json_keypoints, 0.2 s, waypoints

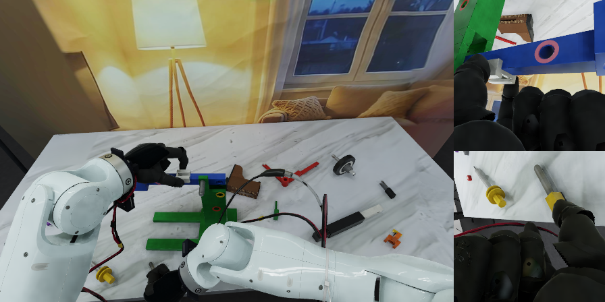R 290 166 54, 34 25 -91, 54 -84 -4, 28, tips 13 -125 204, 25 -150 200, -1 -111 118, 8 -116 107, 22 -114 97. L 454 98 263, -1 -71 -71, 100 -2 0, 27, tips -14 137 198, -3 162 190, -10 125 107, -2 127 93, 8 125 80. Camera 77 -4 704, 72 -1 -70, -4 -100 -2
{"right": {"points": [249.8, 135.6, 162.7, 277.1, 186.5, 54.8, 302.9, 145.8, 52.9], "thumb": [12.7, -125.4, 204.0], "index": [25.1, -150.0, 200.1], "middle": [-0.9, -111.5, 118.3], "ring": [7.7, -115.8, 107.2], "little": [22.1, -113.6, 96.5]}, "left": {"points": [455.1, 183.0, 348.0, 477.0, 97.9, 263.0, 430.4, 98.6, 263.1], "thumb": [-13.6, 137.2, 198.4], "index": [-3.4, 162.2, 190.0], "middle": [-10.5, 125.1, 107.2], "ring": [-1.7, 126.9, 92.6], "little": [8.3, 124.8, 80.3]}}

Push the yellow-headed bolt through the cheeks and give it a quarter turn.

{"right": {"points": [251.0, 135.1, 163.2, 278.0, 186.5, 55.5, 303.9, 145.9, 53.3], "thumb": [12.8, -125.4, 204.0]}, "left": {"points": [449.7, 183.0, 338.1, 459.7, 98.4, 253.1, 439.7, 98.4, 253.0], "thumb": [-14.8, 137.2, 198.5], "index": [-4.2, 163.5, 190.8]}}
